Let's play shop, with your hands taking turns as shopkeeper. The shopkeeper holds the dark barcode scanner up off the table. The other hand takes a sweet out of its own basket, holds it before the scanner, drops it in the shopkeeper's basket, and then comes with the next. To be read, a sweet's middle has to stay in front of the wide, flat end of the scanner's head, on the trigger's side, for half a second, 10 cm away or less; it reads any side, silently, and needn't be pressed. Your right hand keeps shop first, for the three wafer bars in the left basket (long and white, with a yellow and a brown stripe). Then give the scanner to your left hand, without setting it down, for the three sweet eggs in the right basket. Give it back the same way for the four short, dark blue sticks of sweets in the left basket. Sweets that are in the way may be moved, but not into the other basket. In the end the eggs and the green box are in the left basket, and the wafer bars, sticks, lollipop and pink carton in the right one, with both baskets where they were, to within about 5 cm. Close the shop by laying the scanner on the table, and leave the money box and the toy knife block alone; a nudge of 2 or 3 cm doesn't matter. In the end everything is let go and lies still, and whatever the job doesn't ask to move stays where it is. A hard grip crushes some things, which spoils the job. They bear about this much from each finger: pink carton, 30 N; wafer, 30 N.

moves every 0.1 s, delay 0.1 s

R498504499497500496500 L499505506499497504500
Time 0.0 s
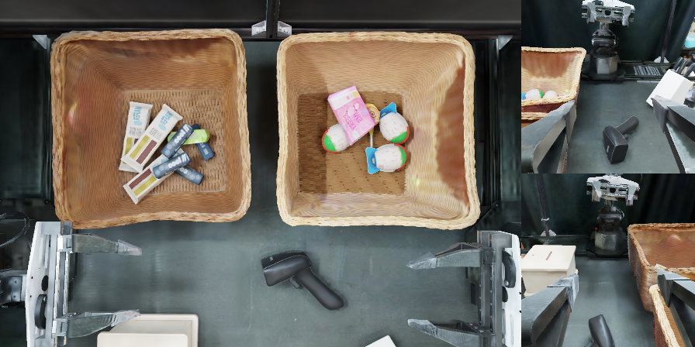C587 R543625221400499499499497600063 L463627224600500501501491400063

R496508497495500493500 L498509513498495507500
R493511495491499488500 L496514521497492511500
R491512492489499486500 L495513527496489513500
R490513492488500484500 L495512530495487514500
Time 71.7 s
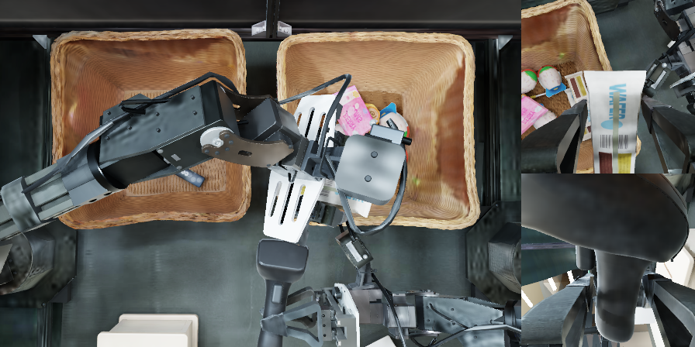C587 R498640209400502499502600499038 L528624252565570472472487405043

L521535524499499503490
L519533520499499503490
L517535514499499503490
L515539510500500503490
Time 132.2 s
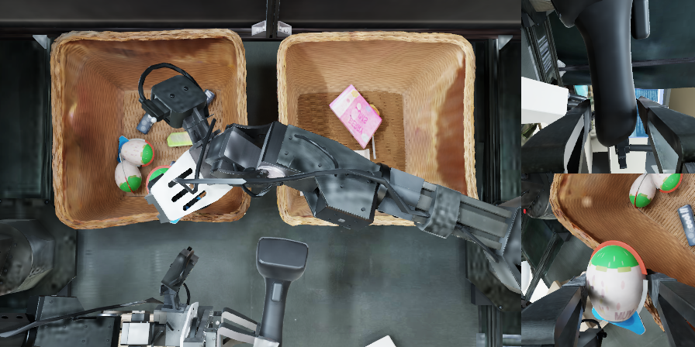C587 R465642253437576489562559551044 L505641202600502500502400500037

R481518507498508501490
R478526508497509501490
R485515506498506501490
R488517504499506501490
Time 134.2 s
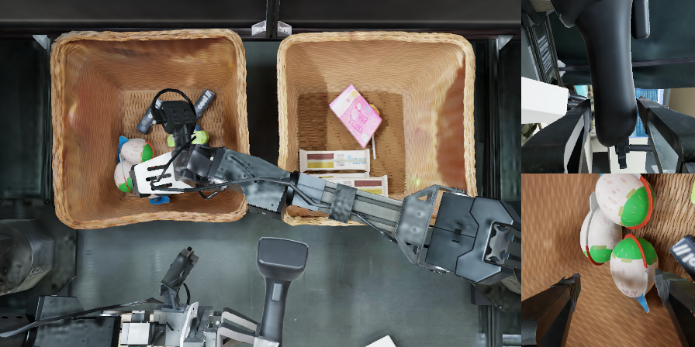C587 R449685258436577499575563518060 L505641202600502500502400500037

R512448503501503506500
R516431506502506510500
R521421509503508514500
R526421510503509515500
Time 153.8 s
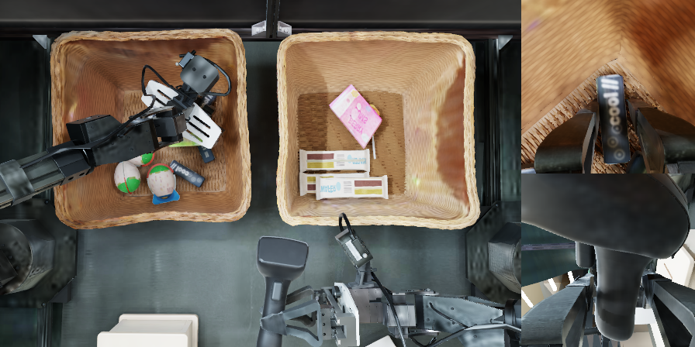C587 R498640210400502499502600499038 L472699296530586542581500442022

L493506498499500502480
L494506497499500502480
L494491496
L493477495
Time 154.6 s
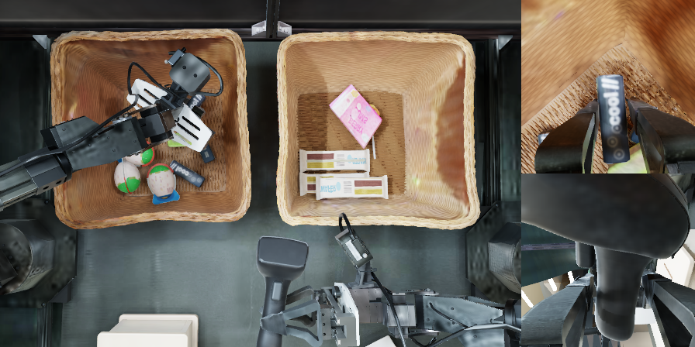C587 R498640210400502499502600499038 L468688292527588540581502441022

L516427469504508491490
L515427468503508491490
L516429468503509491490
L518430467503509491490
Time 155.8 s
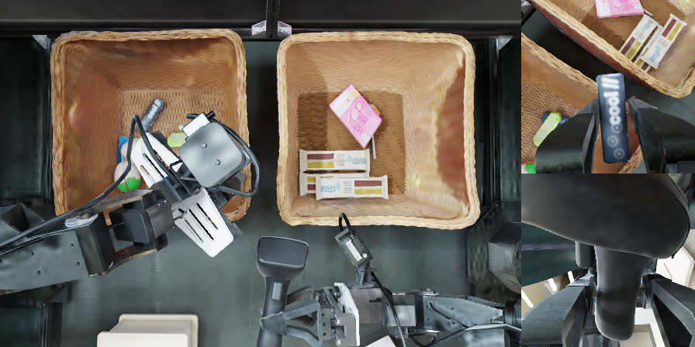C587 R498640210400502499502600499038 L493633259552578535563493423022

L542454464502508493490
L537458468502507493490
L527466475502505494490
L520473482501504495490
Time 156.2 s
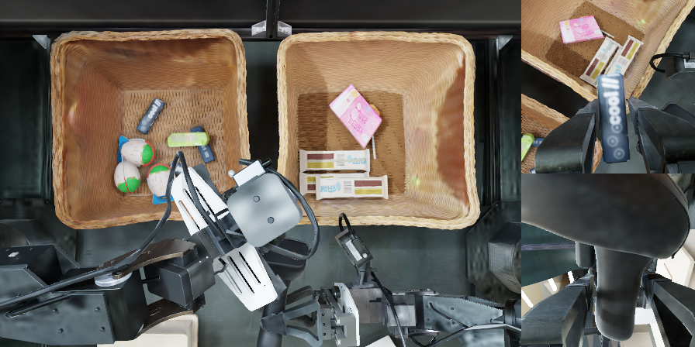C587 R498640210400502499502600499038 L506622248559574533556492418022

L512481488501503496490
L507485492501502496490
L504488494501502497490
L504488494500502497490
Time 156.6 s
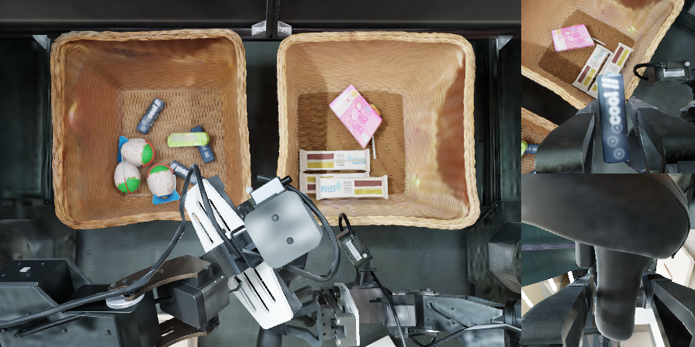C587 R498640210400502499502600499038 L509619246560573533555492417022

L504488495500502497490
L503487494500502497490
L502491495
L501494497
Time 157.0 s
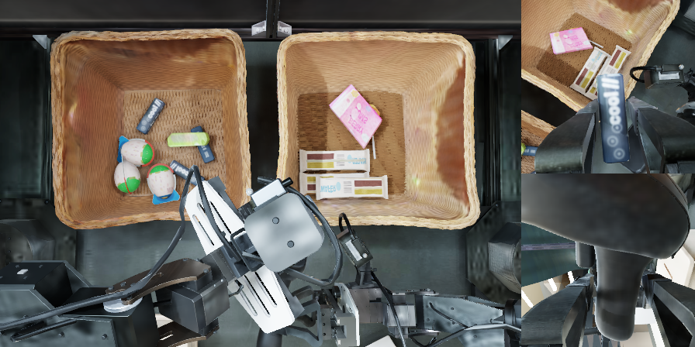C587 R498640210400502499502600499038 L510617245561572532555491417022

L500497499
L500497500
L500497500
L500498500
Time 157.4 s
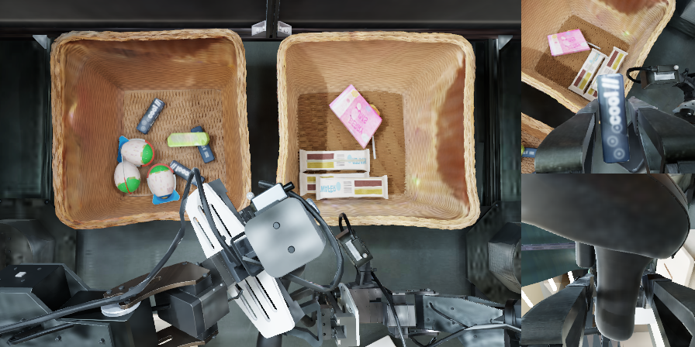C587 R498640210400502499502600499038 L510617245562572532554491416022

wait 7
L506507510500501501490
L512512520500503502490
L518521530500503503490
L520524535500502504490
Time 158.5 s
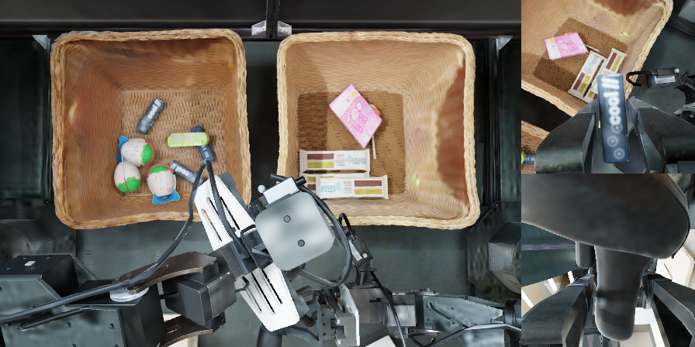C587 R498640210400502499502600499038 L513618247563572530550492414022

L521523533499502504490
L521523532499502504490
L521523532499502504490
L521524533499503504490
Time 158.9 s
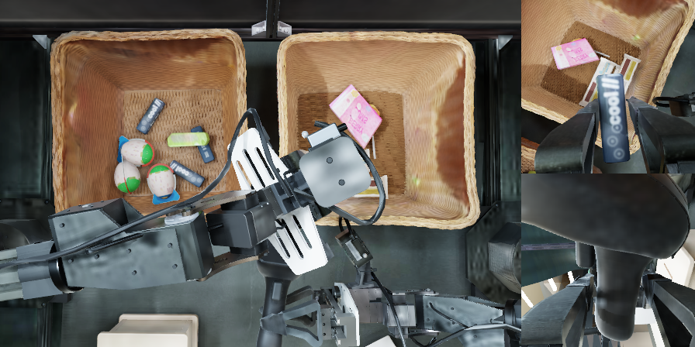C587 R498640210400502499502600499038 L520625258560575527547494412022

L515517524499502502490
L514517525499501502490
L517518527499502503490
L520522531499503504490
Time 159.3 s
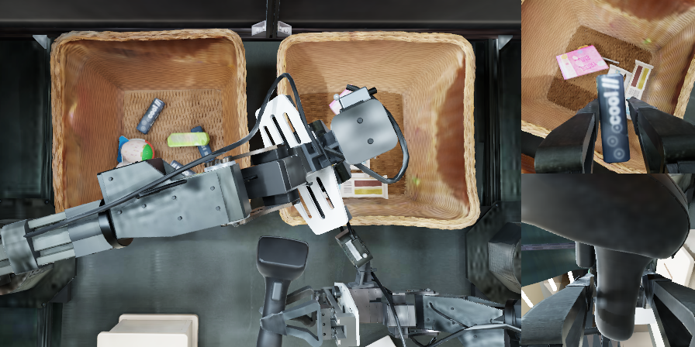C587 R498640210400502499502600499038 L526632267559577525544496410022

L513516526499501503490
L512519522499501503490
L515524520499503503490
L516527520499503503490
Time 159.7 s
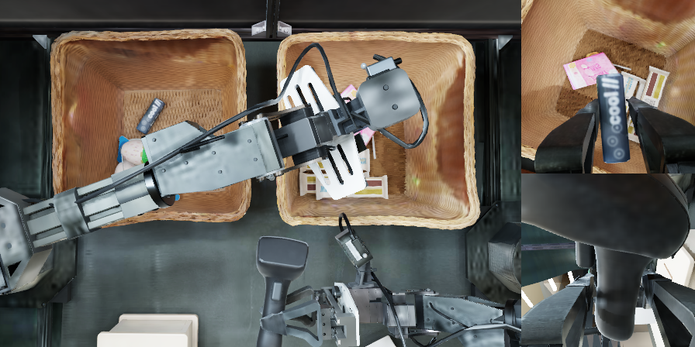C587 R498640210400502499502600499038 L533640276556580522540497408022

L513532516499503503490
L511536509499503504490
L510536505499503503490
L509537500499503503490
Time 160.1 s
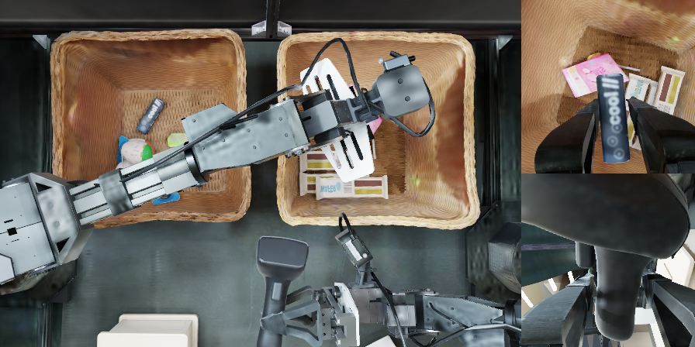C587 R498640210400502499502600499038 L536651279553582519536499407022

L507537497499503503490
L505543494499504504490
L503533494499503503490
L503533492499503503490
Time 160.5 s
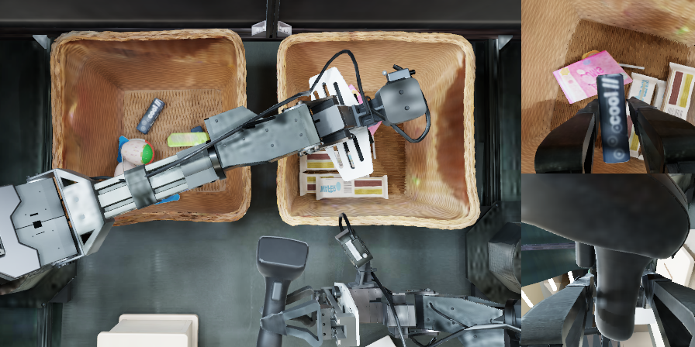C587 R498640210400502499502600499038 L539663280552584517532500405022

L504537490499503503490
L504544489499503504490
L502533491499503503490
L502532491499503503490
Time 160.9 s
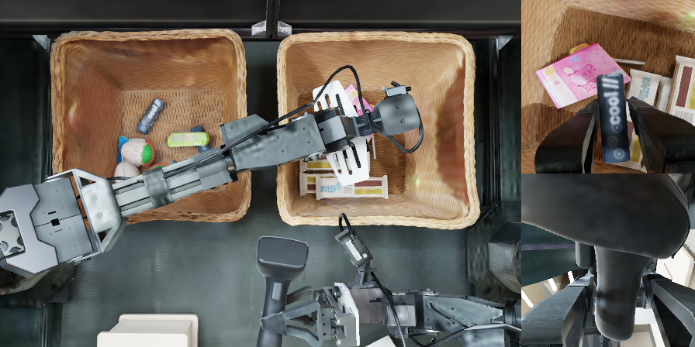C587 R498640210400502499502600499038 L541675278550585516529501404022

L502536492499502503490
L501531493498501503490
L500523493
L499517495
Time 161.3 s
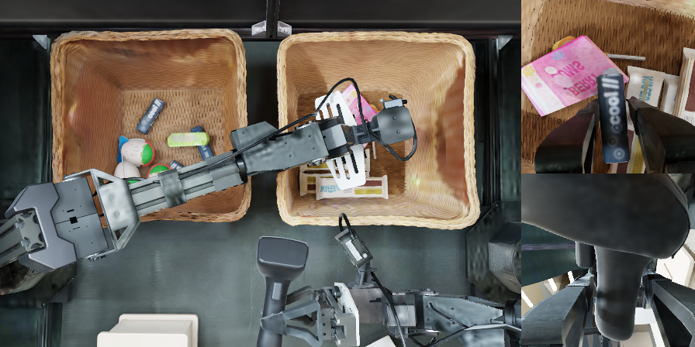C587 R498640210400502499502600499038 L542685276548587514527501404022

L499510496499501501518
L499504496499501501519
L496490497499499501515
L494476498
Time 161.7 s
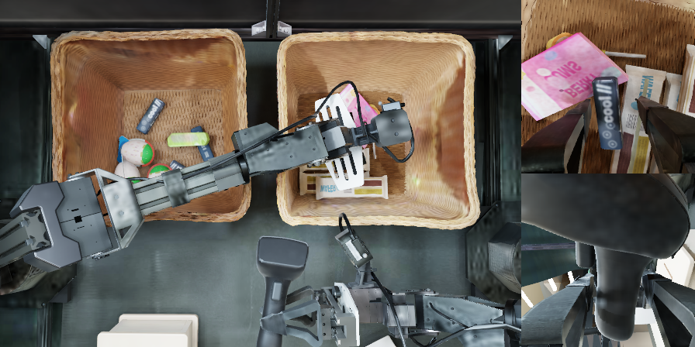C587 R498640210400502499502600499038 L542687276547587514526501403038

L490457499500495501500
L488438501500493500500
L483427502500491500500
L478425503500489500500
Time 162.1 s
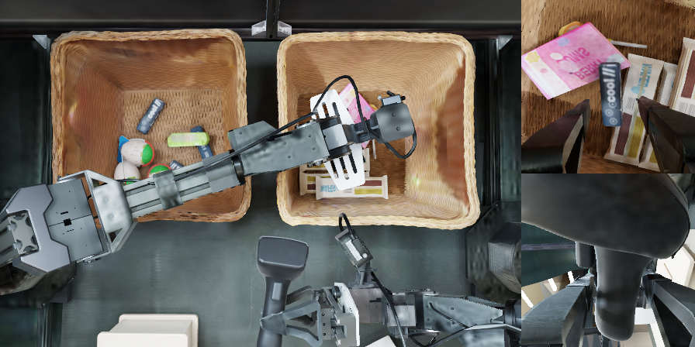C587 R498640210400502499502600499038 L538678276542589515532501405038

L473428504501488500500
L469433505501488501500
L465447506501489501500
L462460506500489500500
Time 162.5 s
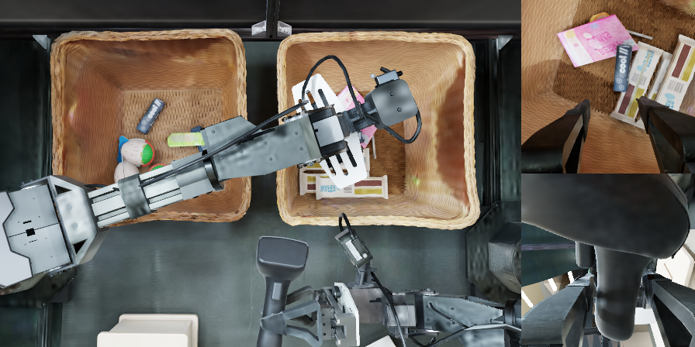C587 R498640210400502499502600499038 L529658277537590521544503410038

L465473506500491501500
L461483508500491501500
L457491510500491502500
L454493510499491501500
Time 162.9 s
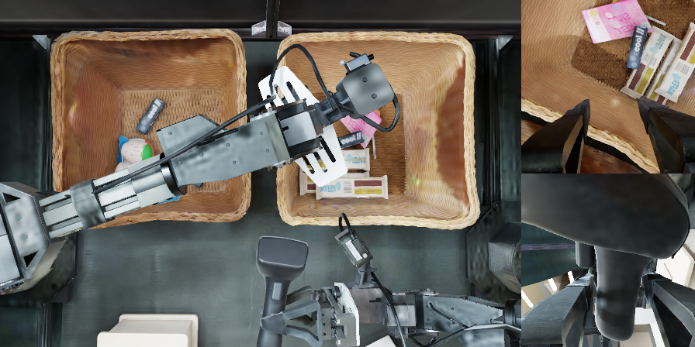C587 R498640210400502499502600499038 L518650279534591525552504415038

L453495510499490501500
L452496510500490502500
L453497509500491502500
L467498506500494501500
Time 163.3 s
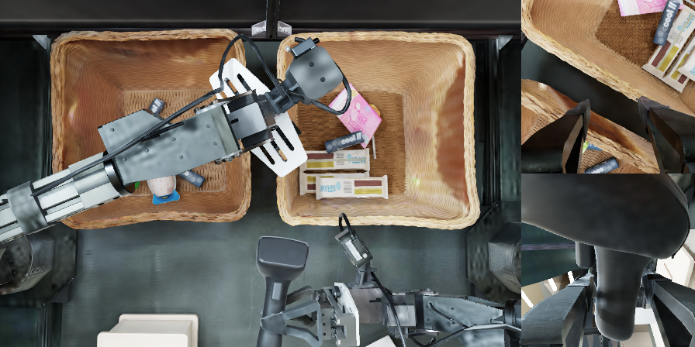C587 R498640210400502499502600499038 L503649281529591528561505421038

L467499506499493501500
L462501506499492502500
L455500509500491502500
L468500507500493502500
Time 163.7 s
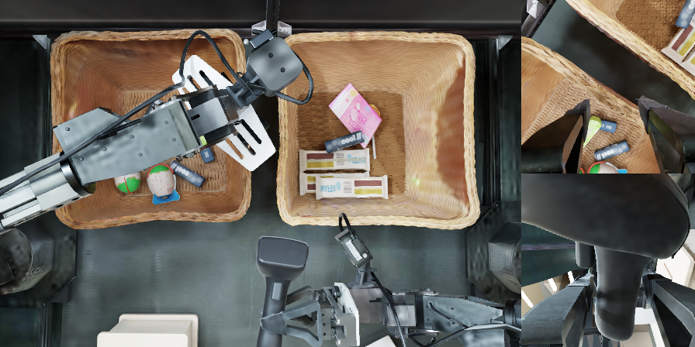C587 R498640210400502499502600499038 L492648283526592530566506425038

L468504506499493502500
L463510505499492502500
L457512507499491502500
L457516509499490503500
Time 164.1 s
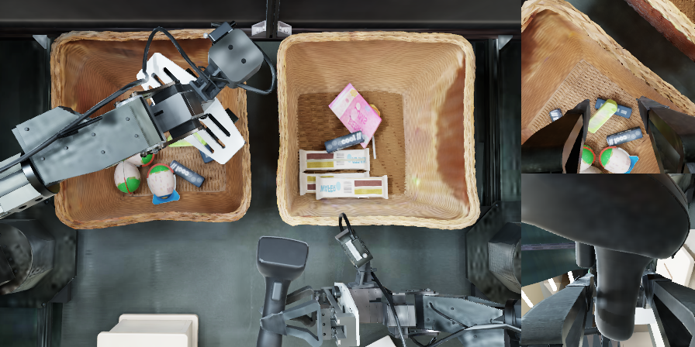C587 R498640210400502499502600499038 L481649285522592531571507430038

L458520508499490503500
L460523506499491503500
L461526506499491503500
L462527506500491503500
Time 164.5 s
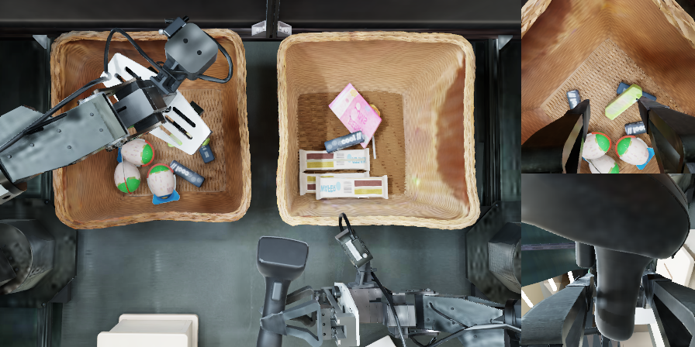C587 R498640210400502499502600499038 L468655287517593533578508437038

L464528505499491503500
L472521503499493502500
L476518502499494502500
L479516502499495502500
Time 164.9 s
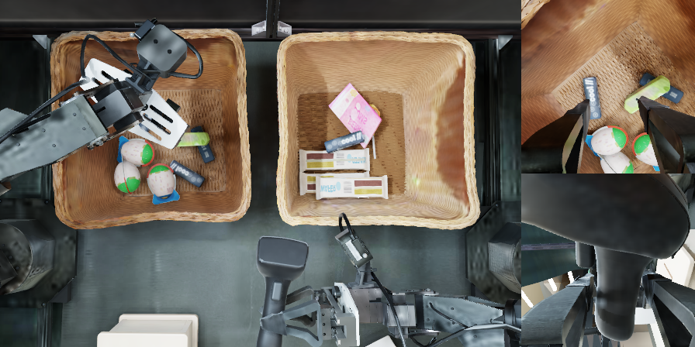C587 R498640210400502499502600499038 L458662289512593534582510444038

L480516502499495502500
L482515501499495502500
L484513500499496502500
L486511500499496502500
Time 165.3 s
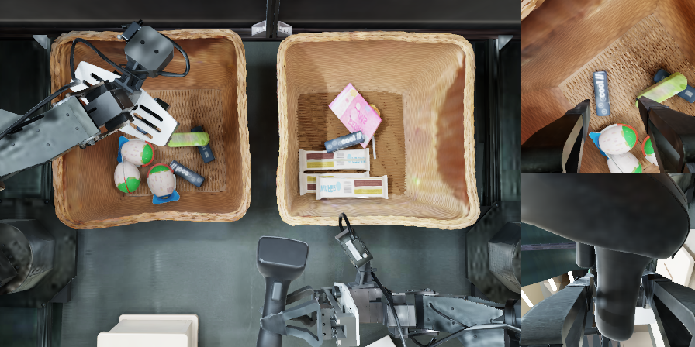C587 R498640210400502499502600499038 L453665290510593535584511447038

L487510500499496502500
L487511500499497502500
L487511501499497501500
L488510500498497501500
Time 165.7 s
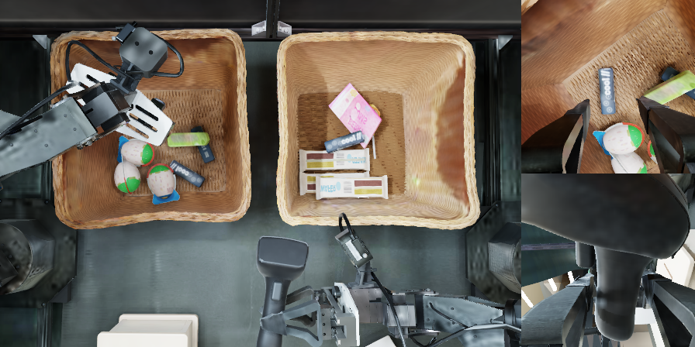C587 R498640210400502499502600499038 L451667290509593535585511449038

L490508500498497501500
L492507499499498502500
L494506498
L494506497
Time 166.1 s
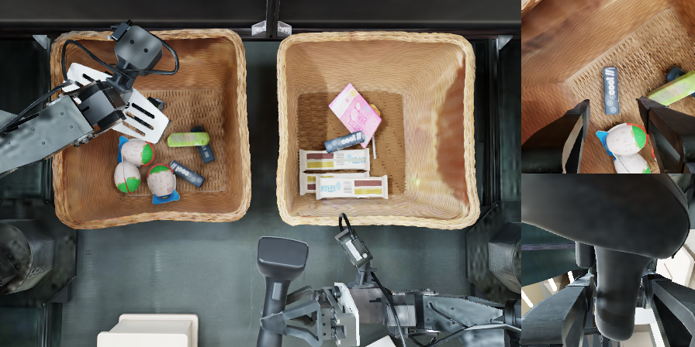C587 R498640210400502499502600499038 L450668291508593535586511450038

L495506498
L494506498
L496504498
L498503499
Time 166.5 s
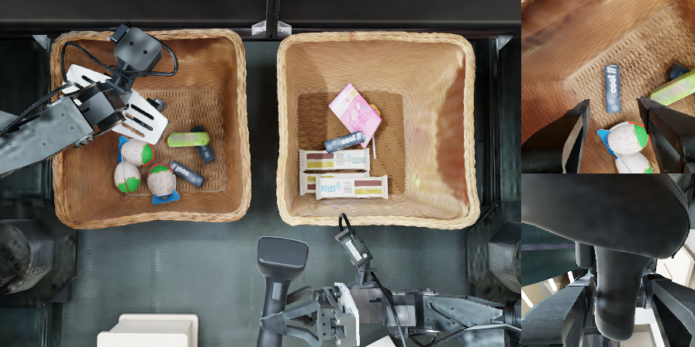C587 R498640210400502499502600499038 L449669290507593535586512450038

hold
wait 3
L499513499498500501500
L497524498497500502500
L496536498496500503500
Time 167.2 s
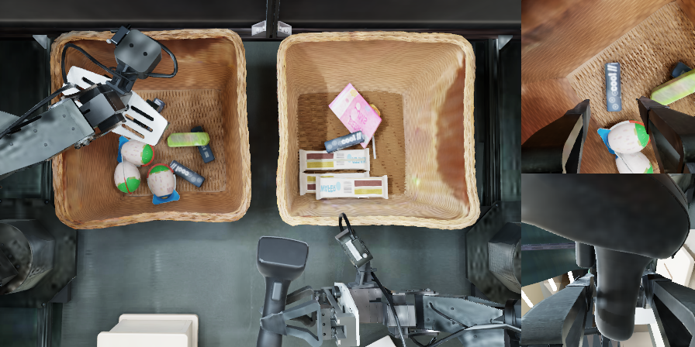C587 R498640210400502499502600499038 L448671290506594534586512450038

L496542498496500503500
L496537498496501503500
L497537500497501503500
L496539500498500502500
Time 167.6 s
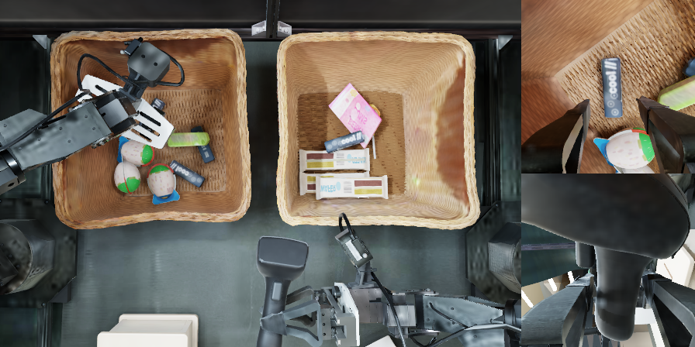C587 R498640210400502499502600499038 L447683289504595530585513449038

L496535500498500502500
L496531501
L496530501
L497523501
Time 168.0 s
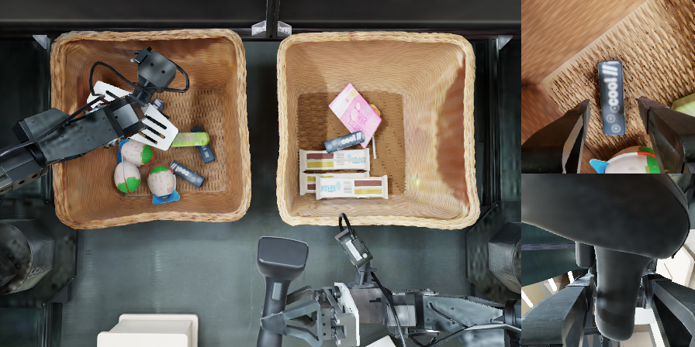C587 R498640210400502499502600499038 L446694289502596529585513449038

L497516500
L498508500
L498506499
L498506499
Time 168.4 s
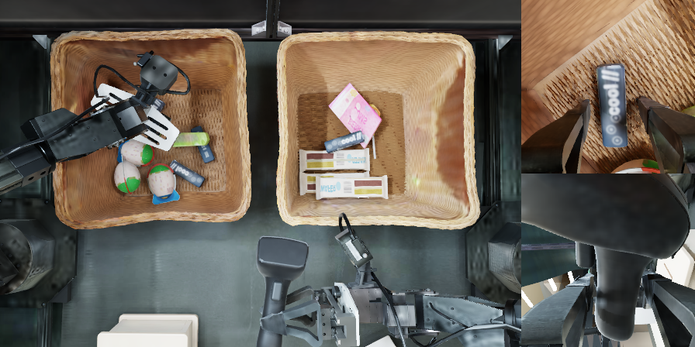C587 R498640210400502499502600499038 L445698290502596529585513449038

L498506499
L497506499499500501462
L498505499499500501462
L497505499499500501476
L497505499499500501479
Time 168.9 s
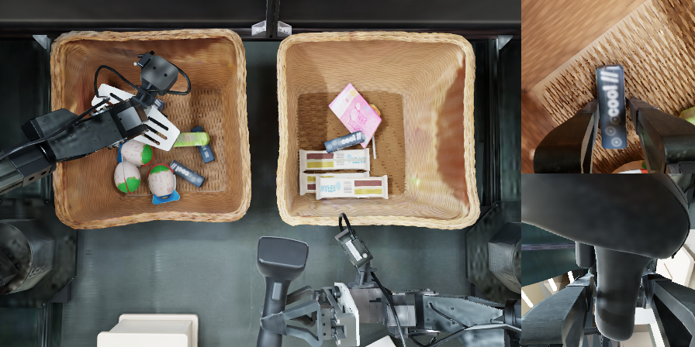C587 R498640210400502499502600499038 L446698290503596529585513449023

L497505499499500501479
L497505499499500501479
L500490497
L503476495499501500490
L513458490501504498490
L526446487503508494490
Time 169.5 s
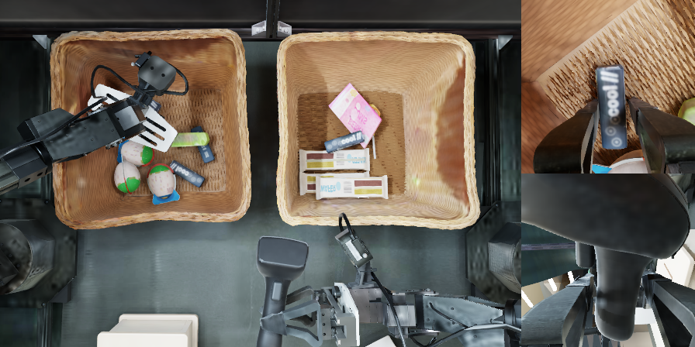C587 R498640210400502499502600499038 L445695288501596527585514449023

L537441480504512492490
L542442475504515490490
L544442472504516489490
L545442471504517489490
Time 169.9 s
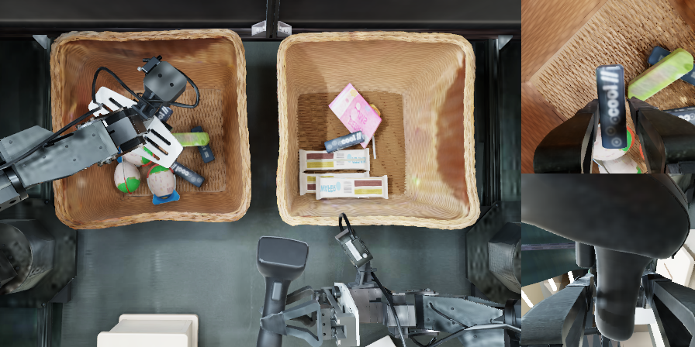C587 R498640210400502499502600499038 L457676280514594530577509436023

L545441471504516489490
L544442471504516489490
L544442470504517489490
L545442469504517489490
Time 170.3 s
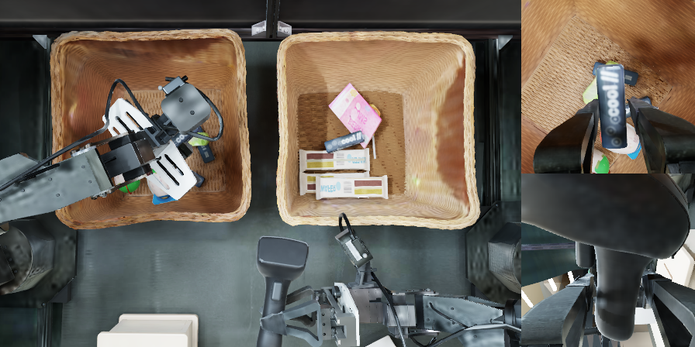C587 R498640210400502499502600499038 L469660272527592530566505425023

L546443468504517489490
L547444467504517488490
L547444466503517488490
L547446466503517489490
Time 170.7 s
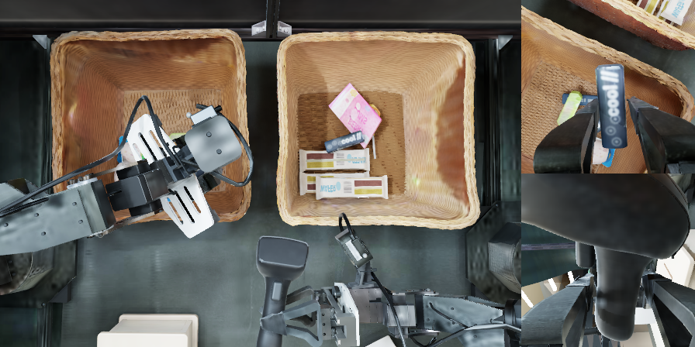C587 R498640210400502499502600499038 L486641261545585526548501412023

L547448465503517490490
L546449465504517490490
L542453467503515490490
L538456470503514491490
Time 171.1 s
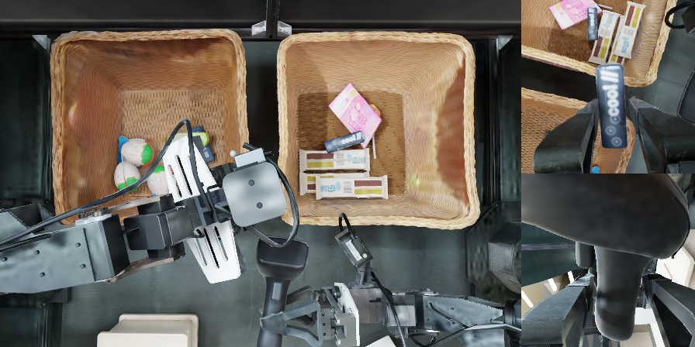C587 R498640210400502499502600499038 L500627252556580520533501406023

L528467478502510493490
L521474483501508494490
L512483490501505496490
L506488494500503497490
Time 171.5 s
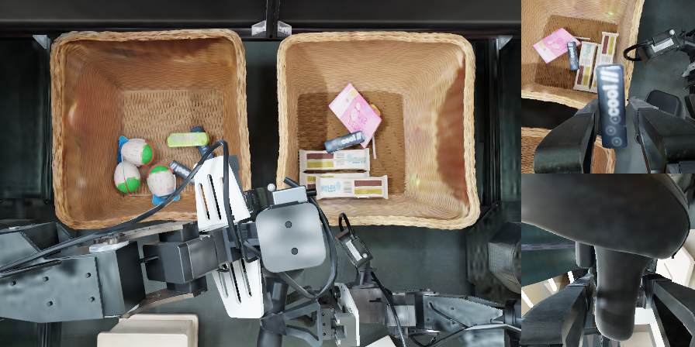C587 R498640210400502499502600499038 L508618246563576516523501403023

L504491494
L504491494
L503491495
L503492495
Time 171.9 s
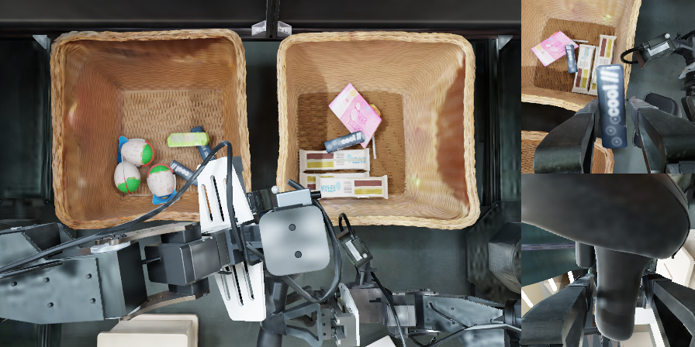C587 R498640210400502499502600499038 L509617245564576515522500403023

L502494496
L502496497
L501497499
L500498500
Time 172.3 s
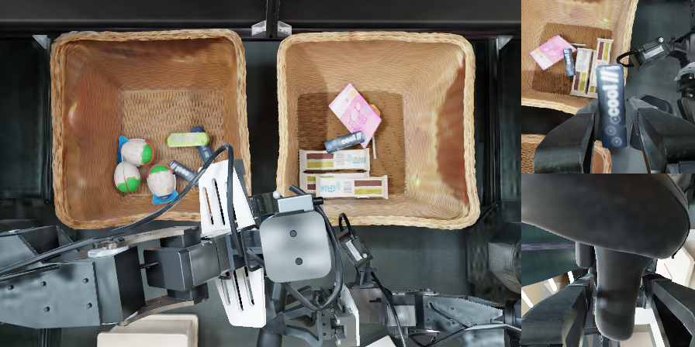C587 R498640210400502499502600499038 L510616244565575514521500402023

hold
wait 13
L504508510500501502490
L508515520500501504490
L512523530500501506490
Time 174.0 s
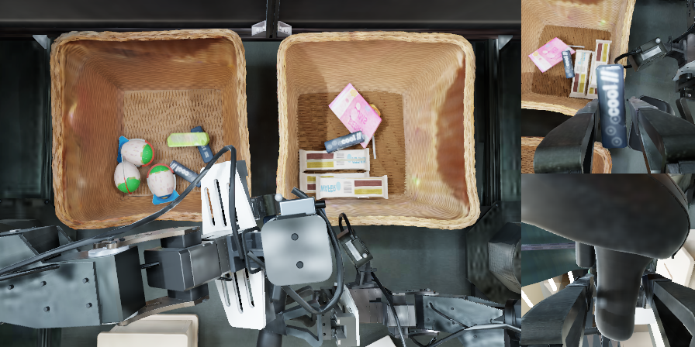C587 R498640210400502499502600499038 L510617245565575513519501402023

L513524537499501506490
L512522534499501505490
L512523532498501505490
L514524531499502506490
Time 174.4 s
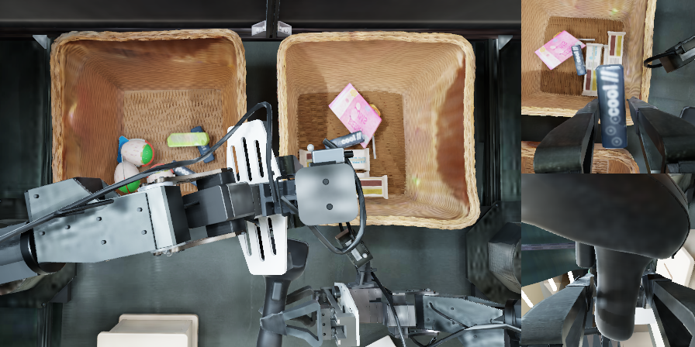C587 R498640210400502499502600499038 L514625255559580511516502401022

L514525531499502506490
L514529527499502506490
L514532522498502506490
L513531518498502506490
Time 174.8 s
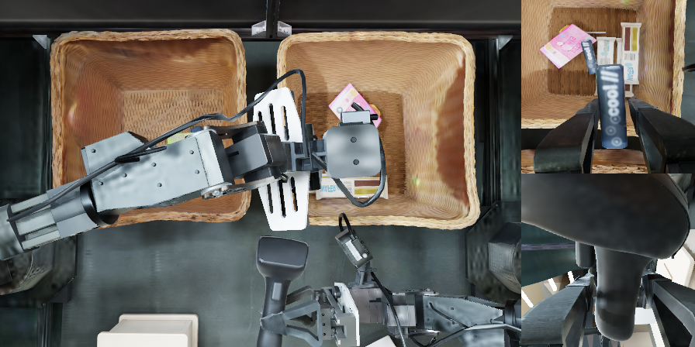C587 R498640210400502499502600499038 L519636264553584508512502401022

L513532513499502505490
L513535508499502505490
L513536506499502505490
L514536505499503505490
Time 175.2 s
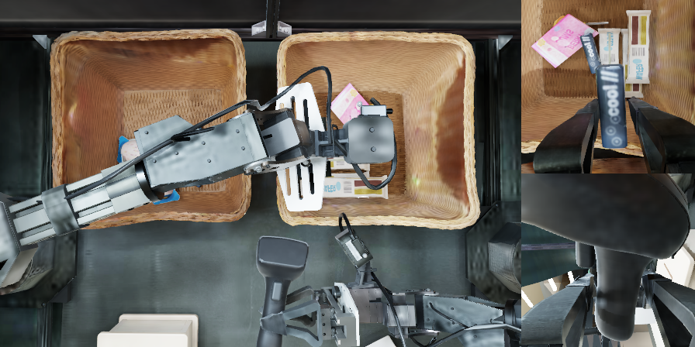C587 R498640210400502499502600499038 L523649267546588505508501400022

L514537504500503505490
L514536503500502505490
L510523502500501503490
L510523500499502503490
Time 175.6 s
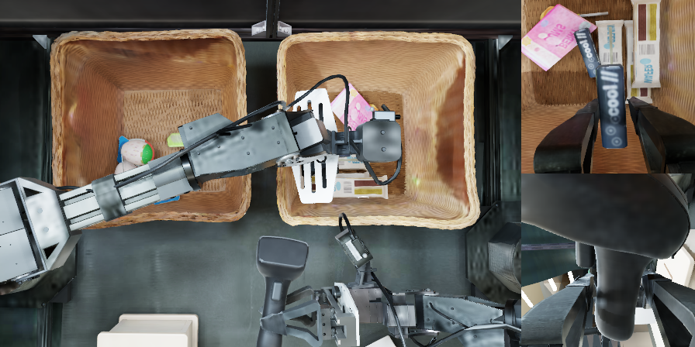C587 R498640210400502499502600499038 L527663269540592503505501400022

L512527500500503503490
L513533500500503504490
L512534499500503504490
L511534499500502503490
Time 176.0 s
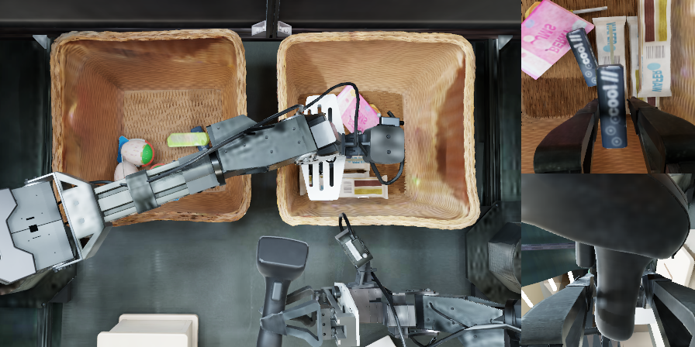C587 R498640210400502499502600499038 L530674269535594501502500400022

L508525500
L506517500500501501490
L504503500500501500518
L503496500500500499518
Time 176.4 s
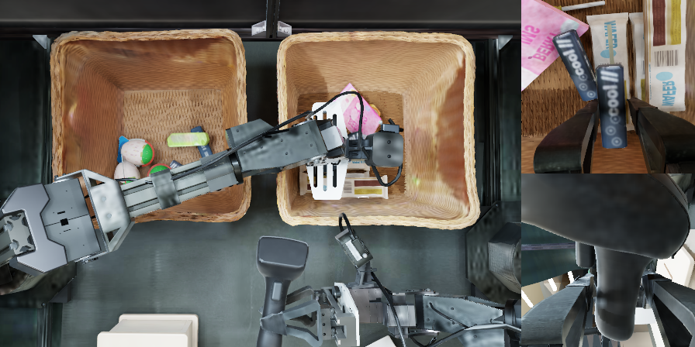C587 R498640210400502499502600499038 L532684269532595500500500400023

L500481500500501499514
L497470499
L490454499499504499500
L485440500499505497500
